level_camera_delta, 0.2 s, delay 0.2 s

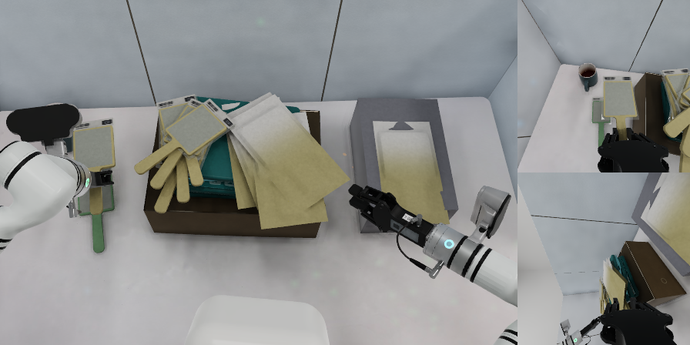R 177 804 380, -74 24 62, 18 97 -15, 28. L -285 835 421, -8 90 42, 98 0 18, 22. Camera 1030, 1 88 47, 100 -1 0

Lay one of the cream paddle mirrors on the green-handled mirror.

R506501500499502500499 L466611494500499499488
